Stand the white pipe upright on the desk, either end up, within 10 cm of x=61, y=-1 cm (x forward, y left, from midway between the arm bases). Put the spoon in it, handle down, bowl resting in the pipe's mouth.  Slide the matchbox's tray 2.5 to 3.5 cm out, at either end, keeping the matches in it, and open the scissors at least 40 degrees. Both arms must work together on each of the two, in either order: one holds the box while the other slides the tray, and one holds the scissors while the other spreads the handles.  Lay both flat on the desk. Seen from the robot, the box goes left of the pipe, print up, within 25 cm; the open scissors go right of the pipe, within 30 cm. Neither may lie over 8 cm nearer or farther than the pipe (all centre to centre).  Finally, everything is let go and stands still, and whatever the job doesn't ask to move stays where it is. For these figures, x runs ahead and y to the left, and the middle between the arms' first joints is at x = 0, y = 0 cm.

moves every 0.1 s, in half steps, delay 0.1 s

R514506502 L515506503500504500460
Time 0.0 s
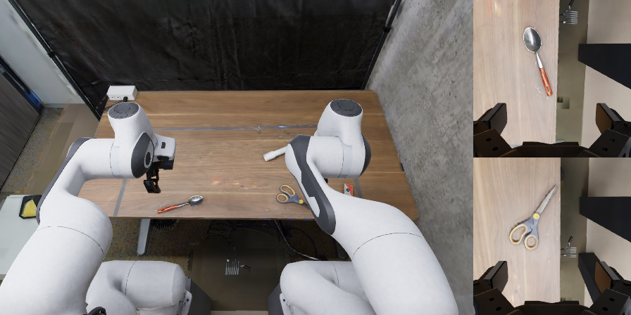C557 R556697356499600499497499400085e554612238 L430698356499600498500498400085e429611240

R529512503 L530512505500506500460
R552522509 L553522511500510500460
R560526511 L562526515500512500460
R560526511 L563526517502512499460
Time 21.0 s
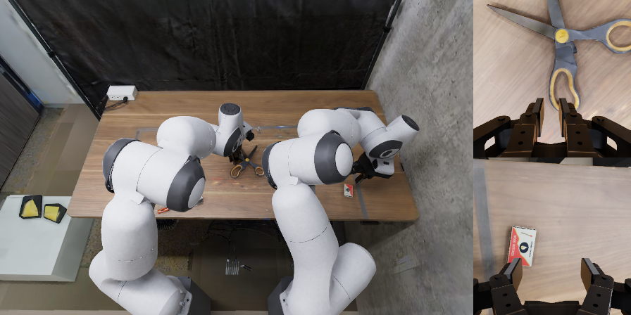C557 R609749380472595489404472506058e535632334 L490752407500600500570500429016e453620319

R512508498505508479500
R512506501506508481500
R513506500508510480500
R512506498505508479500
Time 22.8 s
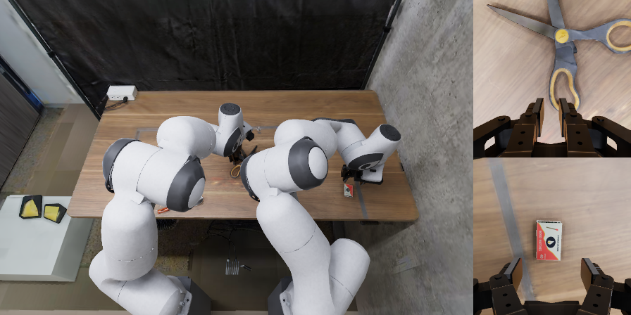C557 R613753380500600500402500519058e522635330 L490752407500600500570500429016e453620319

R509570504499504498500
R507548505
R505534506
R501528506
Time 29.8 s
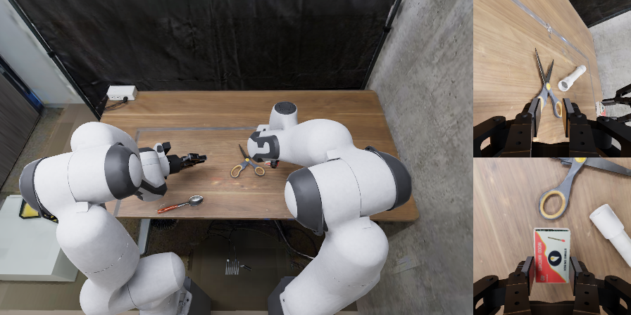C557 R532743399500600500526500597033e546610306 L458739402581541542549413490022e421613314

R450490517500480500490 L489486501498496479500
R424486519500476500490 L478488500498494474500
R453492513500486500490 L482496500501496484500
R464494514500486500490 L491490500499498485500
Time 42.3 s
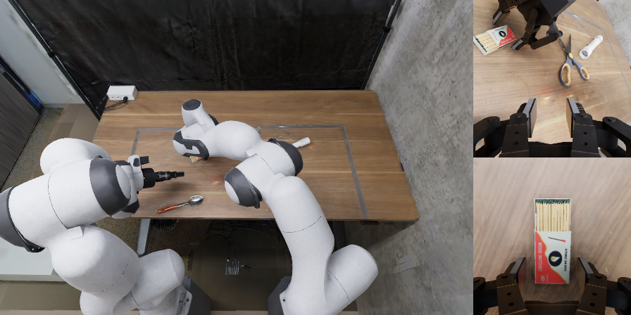C557 R453769426500600499453501588050e513654338 L436738384575553539565430469030e420607299

R506446499502500499500 L501510484509516534500
R512432496503500496500 L501510484507516530500
R512450496 L502508487504512521500
R533470494503502489506 L501508488504512521500
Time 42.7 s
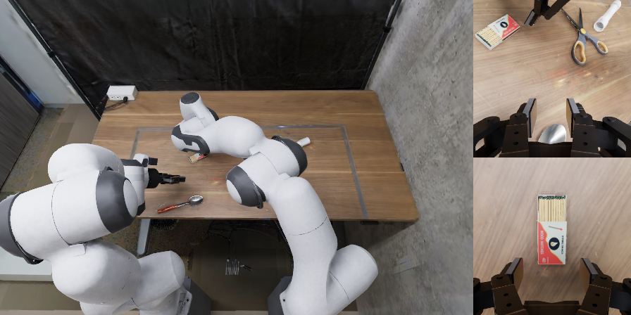C557 R454758426502600501453500588056e515647335 L437740380564568534575451456030e426605292

R557484493507502483506 L500510487504518525500
R553482490506502486505 L502506490502514521500
R551482489507502487500 L503504492502512517500
R563498492510500481500 L497506490503514519500
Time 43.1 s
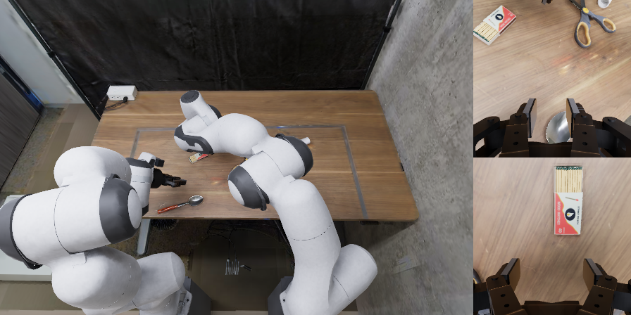C557 R463753425511599504455502589062e516641332 L437741377557577530577463447030e428604289

R577502491511500478500 L501506488502516521500
R544498493507502487500 L501502493503508514500
R544494493507502487500 L500504491500508513500
R558496494509502482500 L499508489502514517500
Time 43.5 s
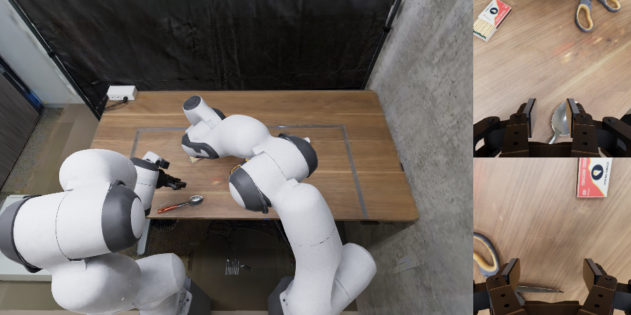C557 R475753424523597509455502590062e517636328 L437742375550583526576473440030e430604287

R577496487511502478500 L502506490500518522500
R545496492507500487500 L502504495500510513500
R544496493507500487500 L499504494499510512500
R558496494510502484500 L497506490501514515500
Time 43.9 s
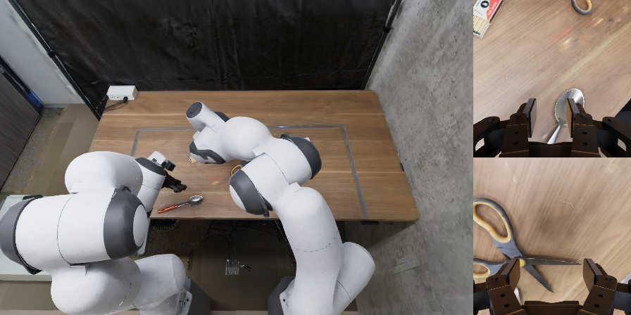C557 R487752422535593515457502590062e518632325 L438743374543588522572482433030e432604285

R579496490511502478500 L501506488499516521500
R545496492507500487500 L503502492500510513500
R541496492507500487500 L501502493498510514500
R555494494510500484500 L497506490499516516500
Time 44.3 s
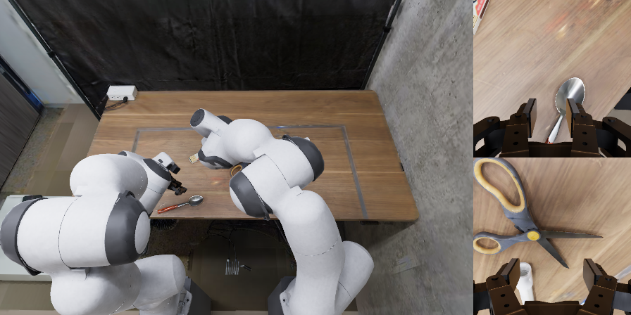C557 R499752421545587519458502591062e518630323 L438744372536592519568489427030e433604284

R578496489511502478500 L501506488497518520500
R545498492508500489500 L501502493499510512500
R539496493508500489500 L497502495498510513500
R546494494509500486500 L498504492498516514500
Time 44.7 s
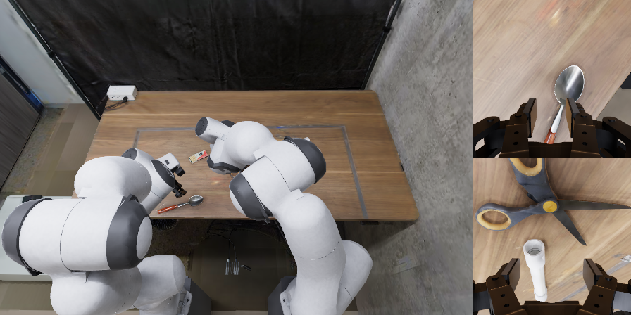C557 R510751420555580524459502591062e518628321 L438745370527595514561495421030e434604283

R554498492508500485500 L501506493497514515500
R539498493506500490500 L500504496499510512500
R521496496503500494500 L498502496499506507500
R521496496503500494500 L497502495498510510500
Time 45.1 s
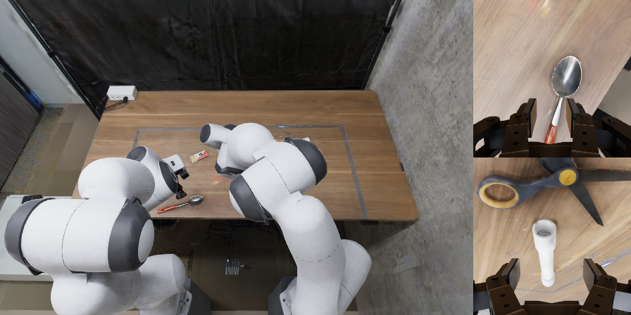C557 R520750419562573527459501591062e518627320 L438746368520597511553499415030e435604283

R521498496503500494500 L500502491496516513500
R521500496503500494500 L501504493496516513500
R516500496 L499502494497512511500
R508498498 L498502496499506507500
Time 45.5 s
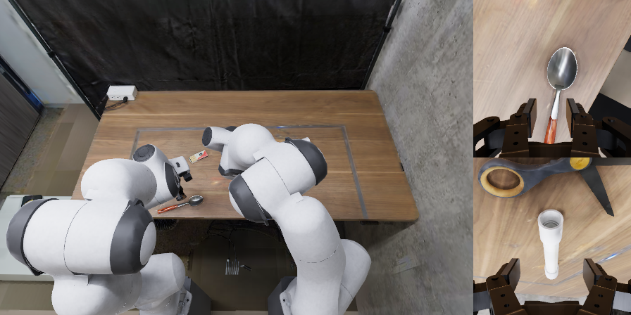C557 R523750419565570529459500591062e518627319 L438747367513599507545500411030e436604282

R504498498 L499502494497512511500
L500504491495520516500
L500504491494516514500
L500502496495512512500
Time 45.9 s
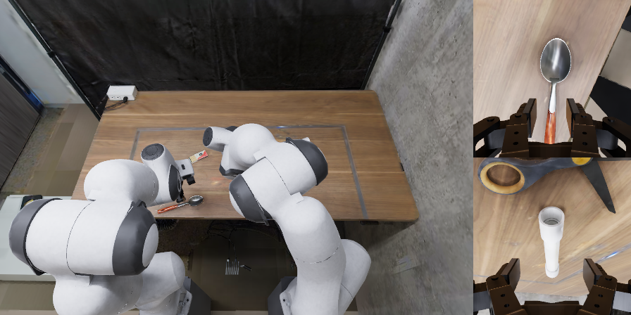C557 R524750419566570529459500591062e518627319 L438748365506600503536501407030e437604282

L501502497496510509500
L500500500498506505500
hold
hold
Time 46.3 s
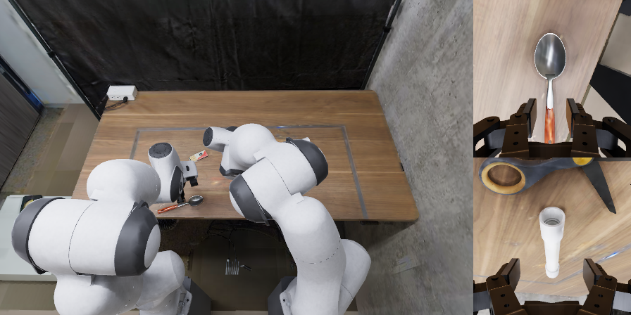C557 R524750419566570529459500591062e518627319 L438748364499600500530500405030e438604282

hold
hold
R505512502 L501512502
R512522505 L501522502
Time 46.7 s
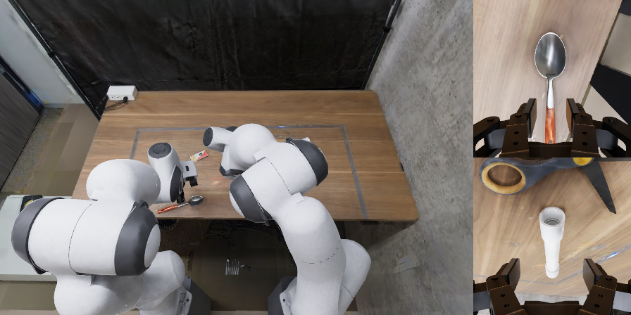C557 R524750419566570529459500591062e518627319 L438748364500600500530501405030e437604284

R524546512 L499548503
R530560518502498499500 L497562504
R519542515 L500544504
R516532514 L500536504
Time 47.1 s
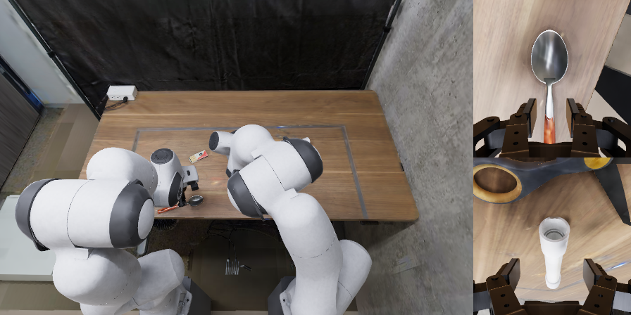C557 R529759420566569530459500591062e517631323 L438757363500600500530500404030e433605294

R519530515 L500538504
R524540515 L501548502
R517540511 L500540504
R502518508 L499514507
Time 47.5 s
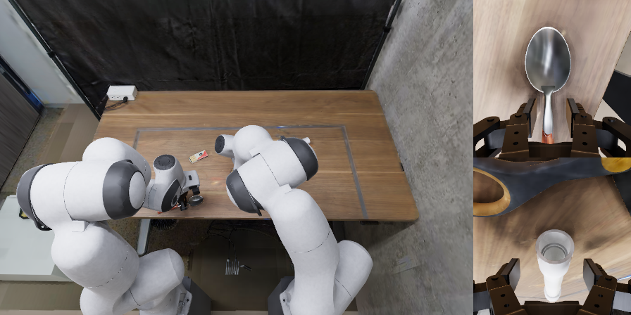C557 R533765422566569530458500591062e516635327 L438765363500600500530500405030e426609304

R499508503 L504506503
R499506503500500500460 L501504502500500500470
R499504503500500500460 L499504503500500500470
R499502503500500500460 L501500502500500500473
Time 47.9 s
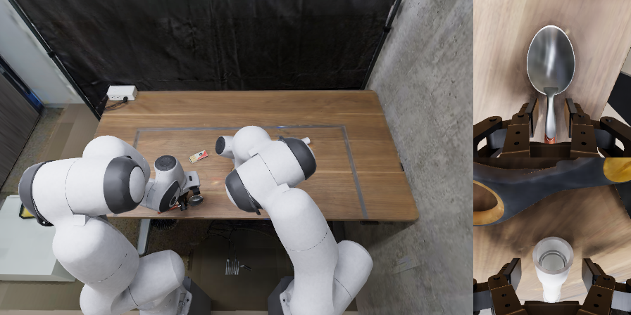C557 R534767423566569530458500591060e515637328 L438767364500600500530500405027e425610307

R501502502500500500460 L503500501500500500482
R501502502500500500460 L502502499500500500489
R501502502500500500466 L502502499500500500489
R500502500500500500468 L500488500500500500489
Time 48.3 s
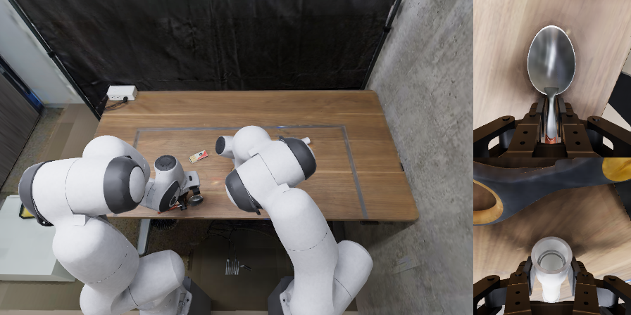C557 R534767423566569530458500591032e515637328 L438767364500600500530501404011e425610307

R500502500500500500468 L500474500
R500488500500500500468 L500478500
R500476500 L501492497
R497448499499500503490 L504504498
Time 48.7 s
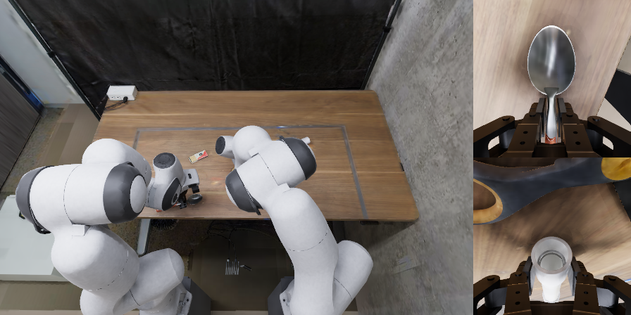C557 R534766423565569530458500591032e516636328 L437763364499600501530501404011e427608303

R497430499
R498446496
R488456495504504512490
R476458497508506520490
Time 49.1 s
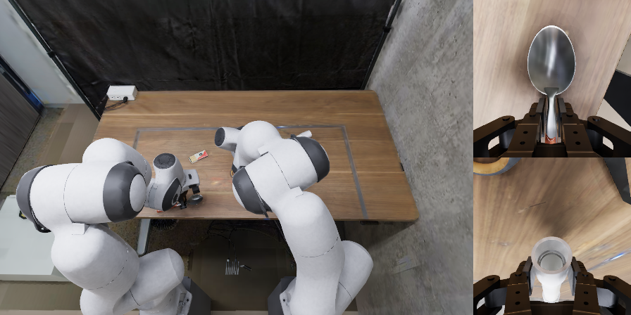C557 R533755424564571531458498591032e521628323 L438764364500600500530500405011e427608303

R468442499511506530490
R467444497510508533490
R461458495510508536490 L502466504499500498490
R462456497510508536490 L504432507500502496490
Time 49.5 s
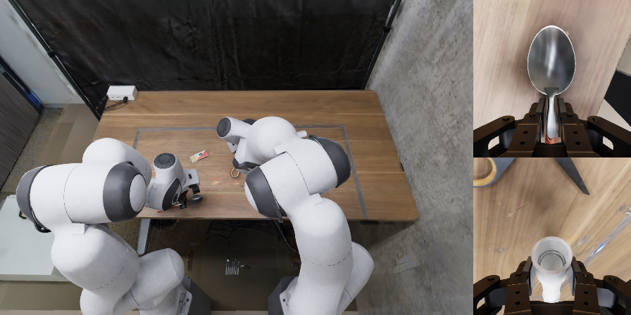C557 R526744424549580534465482592032e528620317 L438763364500600500530500405011e428608301

R462450500508508537490 L511408521497506486490
R464450496507510535490 L520412530496508475490
R465458498505508531490 L522430543495508469490
R469466496503506528490 L515440542496508471490
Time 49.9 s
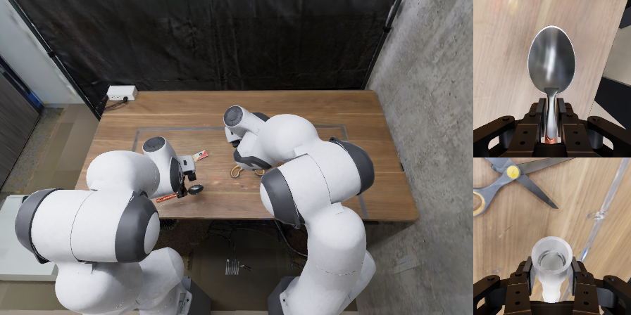C557 R518734424530588538478468592032e535614312 L440746370512599499526496403011e437604287

R476472497501506524490 L518448531496508475490
R477468499501506524490 L520444535498508474490
R470466500501506524490 L519442535498506474490
R472468499501506524490 L519446535498506474490
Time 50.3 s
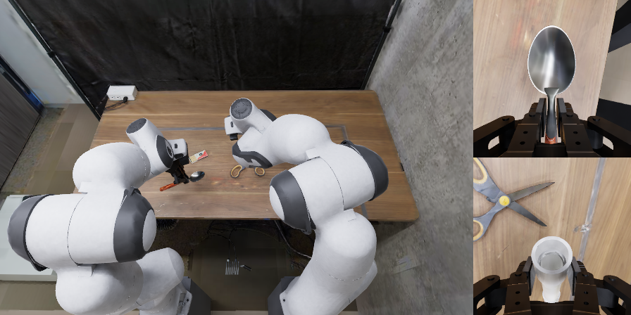C557 R512727424515591539489463592032e539612308 L444734377530595496519490402011e435604286

R475470500500506525490 L519448535499508476490
R472470499498506526490 L518446538498508474490
R474470498499506523490 L514446536499506476490
R471470497499506523490 L515446537498506474490
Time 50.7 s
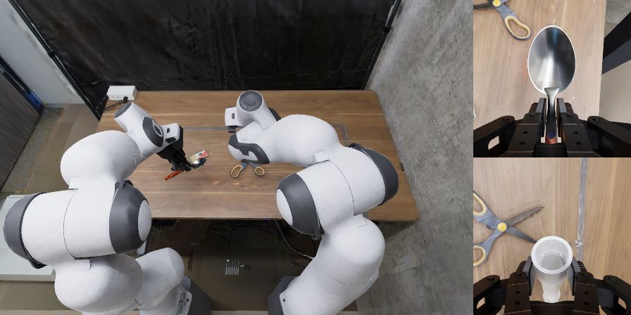C557 R506721425501592538501462592032e542610305 L447722385546589493511486402011e432604289

R472472499498508526490 L519448537499506473490
R475472500498506526490 L517450536500506475490
R473472501498506526490 L513450538500506475490
R468474499496506527490 L518448538499506473490
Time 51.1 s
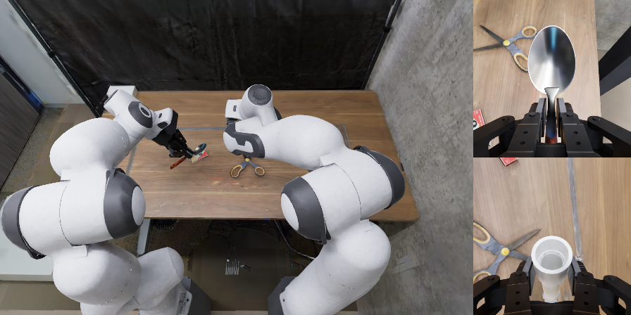C557 R501715425486592538513464592032e543609303 L450711392560579490504485401011e428605294

R472476499497504524490 L516452539500506475490
R473480501497506524490 L515452537500506475490
R470484500493508526490 L518448538501506472490
R470488500494504523490 L514452536500504475490
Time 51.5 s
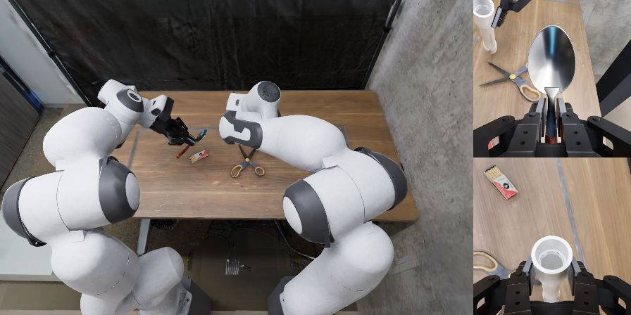C557 R495711425472589537525470592032e544608302 L454701399573567488497485401011e424607300

R471492501495504525490 L513454538500504475490
R472500503494506528490 L516452539501504472490
R471502501494504523490 L515456537502504474490
R469504505492504524490 L513460538502504474490
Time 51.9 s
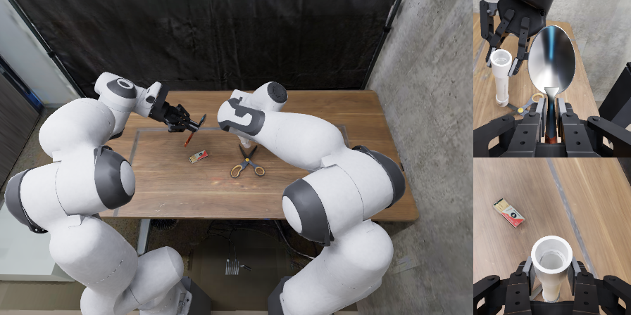C557 R489710424458584534534479592032e544609303 L457690407584552486491487401011e420610307

R465508502490506528490 L517454541503504471490
R472510503494504523490 L513460538501504477490
R475516504493504522490 L514466540502502474490
R469520501491504525490 L520460546503502467490
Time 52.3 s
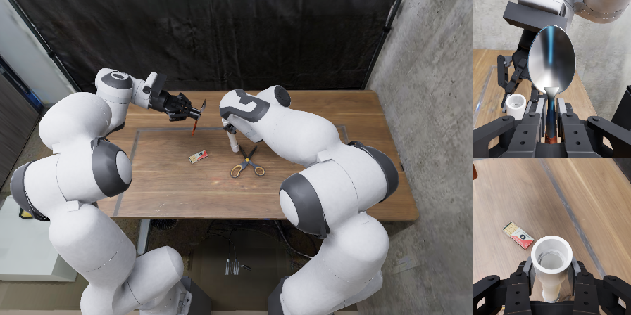C557 R484712425446578532540491591032e543611307 L460682415592536484486491401011e415615315

R476516501494502519490 L514474536501502477490
R489524506498500510490 L512484536502502478490
R489528501497500508490 L519476540503502471490
R489534501499500507490 L537486540503502471490
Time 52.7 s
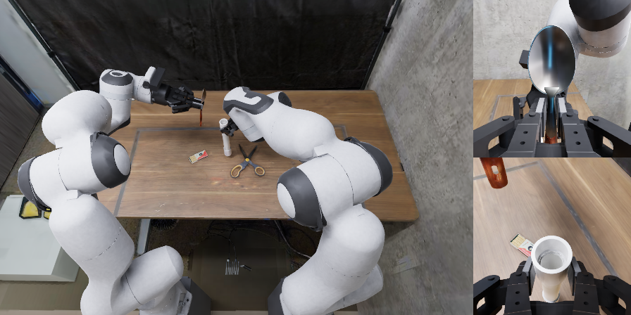C557 R481716425439574529542498591032e542612310 L463677421596521484484496401011e412620321

R496528505 L543506530501502481490
R496506502 L532504510500500491490
R496500500 L526504502
R498502501 L520512499
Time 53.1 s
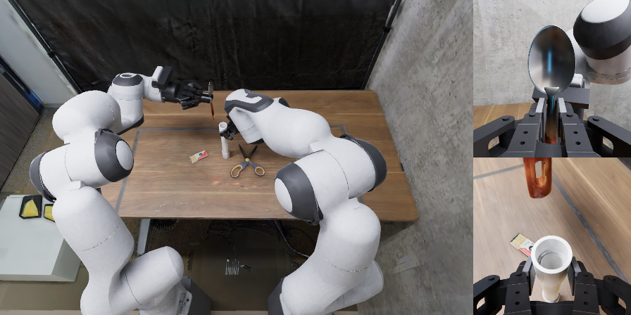C557 R479721425437572529542500591032e541614314 L471675427598506482482500402011e410626328

R498502501 L528516497
R498504501 L528512497
R498504501 L517508498
R498504501 L511506499
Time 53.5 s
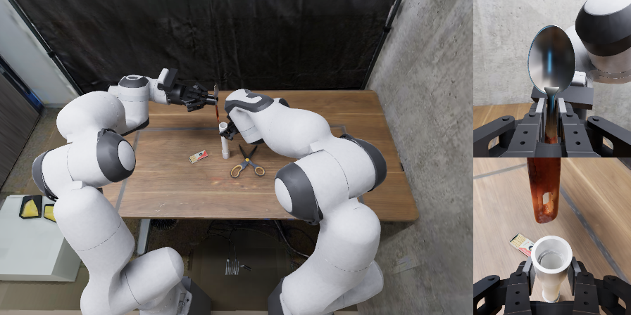C557 R480722425437572529542500591032e541614314 L476677426598506482482499402011e411625328

R498504501 L513506500
R498504501 L515508499
R498504501 L515508499
R498504501 L512508498
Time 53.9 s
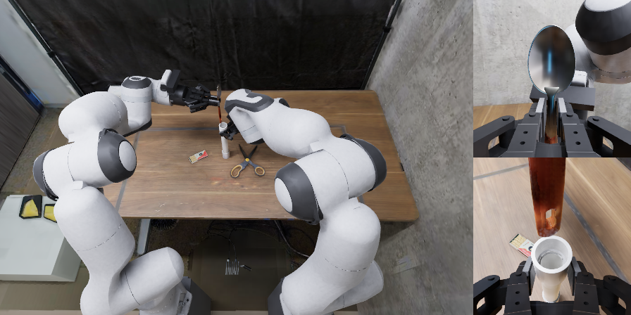C557 R479722425437572529542500591032e541614314 L478678425598506482482499402011e412625328

R499504498 L509506500
R499504498 L504504500
R501504497
R501504497
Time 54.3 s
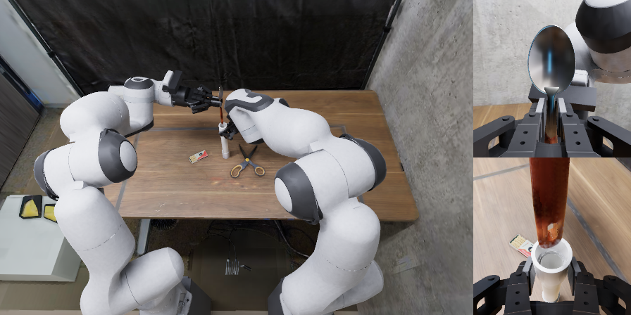C557 R479722425437572529542500591032e541614314 L479679425598506483483499402011e413625328

R501504497
R501504497
R501504497
R501504497
R501504497
R501504497
R501504497
R501504497
R501504497
R501504497 L501504502
R501504497 L503508501
R501504497 L503520501
R501504497 L501528502
R501504497 L500540500
R501504497 L500546500
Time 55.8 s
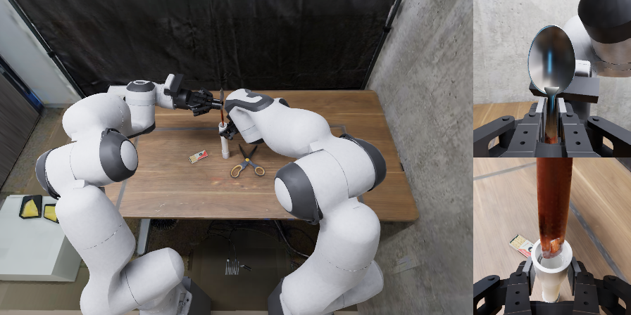C557 R479722425437572529542500591032e541614314 L480683425598506483483499401011e412626330

R501504497 L500558500
R501504497 L498566501
R501504497 L498570501
R501504497 L500568500
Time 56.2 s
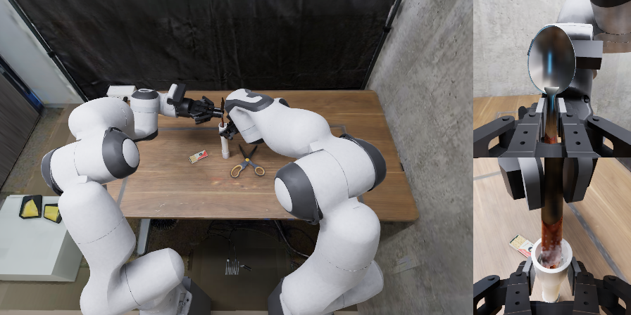C557 R479722425437572529542500591032e541614314 L480696425598506483483499401011e411631334

R501504497 L501556502
R501504497 L499544503
R501504497 L499526503
R501504497 L498516501
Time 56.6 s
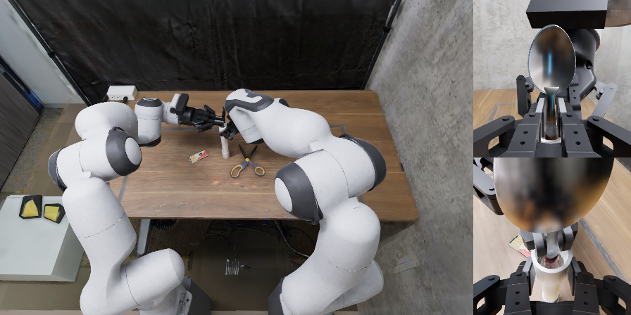C557 R479722425437572529542500591032e541614314 L480707425598506483483499401011e410635337

R501504497 L500506500502500499540
R501504497 L500502500502500499540
R501504497 L500500500500500500540
R501504497 L498500501500500500535
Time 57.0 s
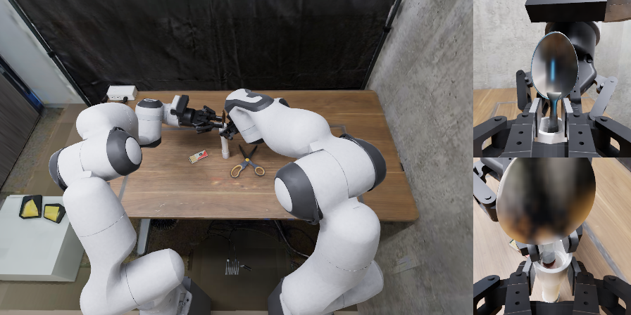C557 R479722425437572529542500591032e541614314 L480708425598506484483500401025e410636338

R501504497 L498500501500500500526
R501504497 L500498500500502500517
R501504497 L500498500500502500508
R501504497
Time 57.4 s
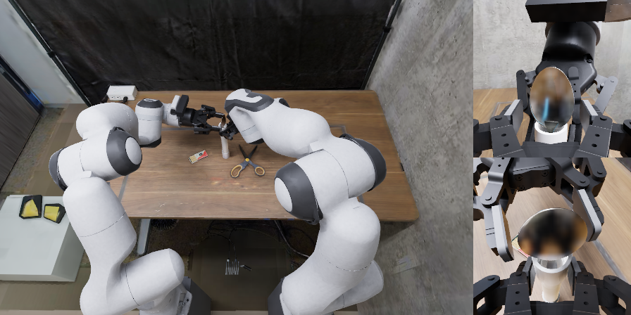C557 R479722425437572529542500591032e541614314 L480708425598506483483500401056e410636338

R501504497 L486502503
R501504497 L473502505
R501504497499500498534 L448492509
R501504497499500498534 L435484509
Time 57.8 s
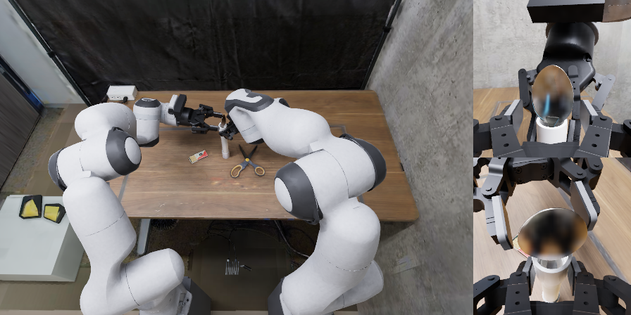C557 R479722425437572529542500591032e541614314 L476708426598506483483500401056e409637338

R501504497499500498534 L448484509
R500496500500502500527 L457476509
R498490501501500502519 L462466509
R499494498500500500511 L445454511
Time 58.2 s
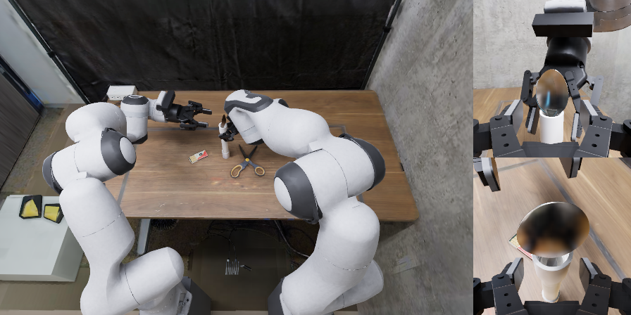C557 R479722425437572529542500591059e541614314 L466703428598506483483500401056e406638337

R506490495 L446458505
R516480492e518490486 L463468503
R532460483e525478466 L488486502
R543448478 L498496501
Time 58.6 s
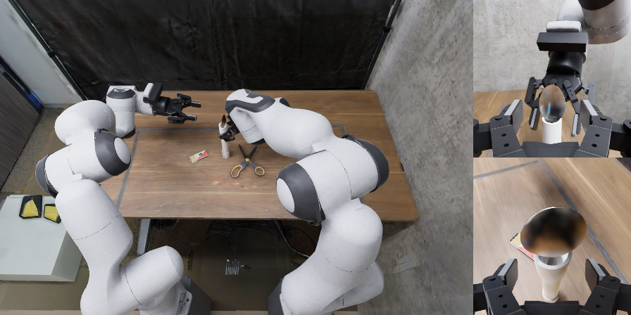C557 R481720424438572530542499591066e543613312 L457695430598506483483500401056e403637336

R530460480 L501502497
R521466484
R520470487
R525462487
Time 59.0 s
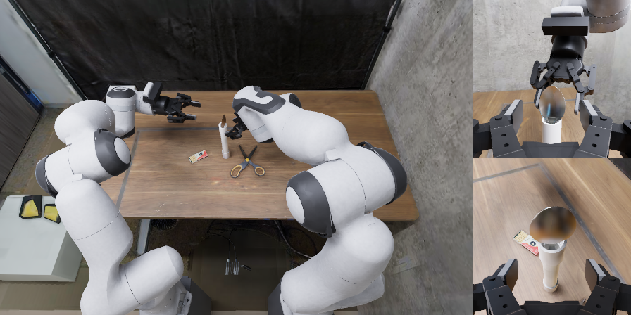C557 R487712422438572530542499591066e546609305 L457695430598506483483500401056e403637336

R521466484
R514480488
R510486493
R508486494
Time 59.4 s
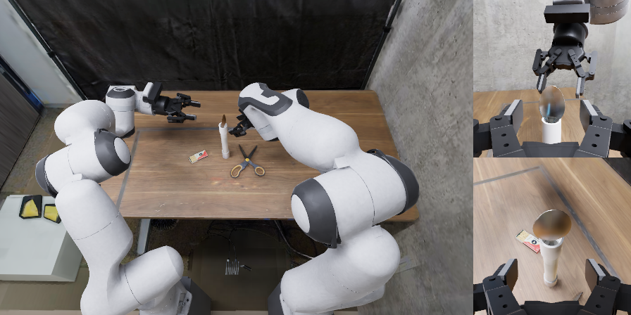C557 R491706420437572530542499591066e548607300 L456695429598506483483500401056e403637336

R510486493
R510486493
R510484493
R508486494
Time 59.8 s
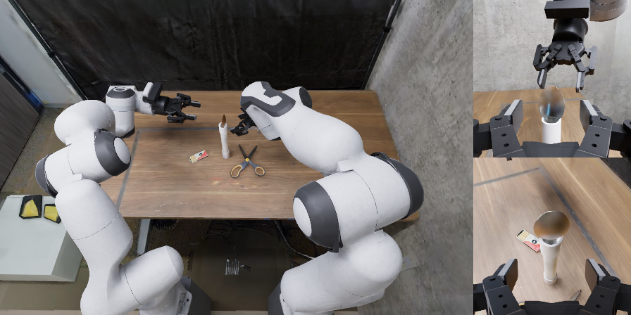C557 R492704419437572530542499591066e548607299 L456695429598506483483500401056e403637336

R508488494
R504494495
R502496495
R500498496
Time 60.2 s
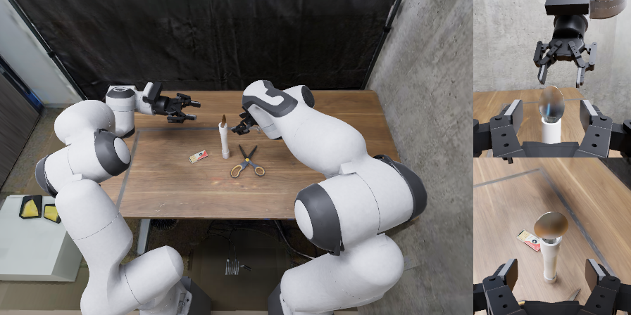C557 R493702419437572530542500591066e549606297 L456695429598506483483500402056e403637336

R500498496
R501498497
R501498497
R501496497
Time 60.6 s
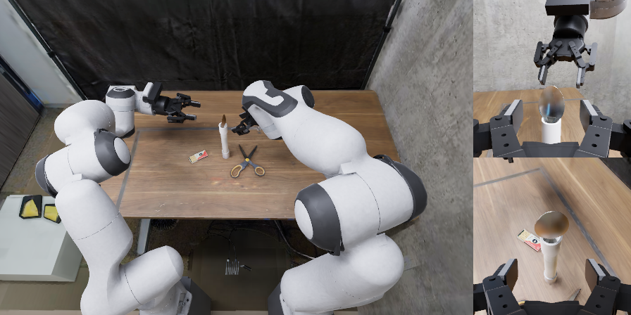C557 R493702419437572529542500591066e549606297 L456695429598506483483500402056e403637336

R501496497
R501496497
R501498497
R501498497
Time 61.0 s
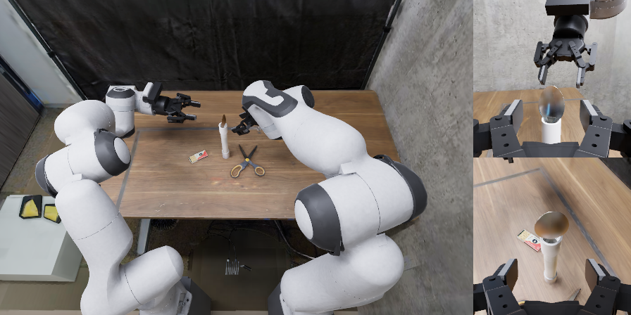C557 R493702419437572529542500591066e549606297 L456695429598506483483500402056e403637336

hold
hold
hold
hold
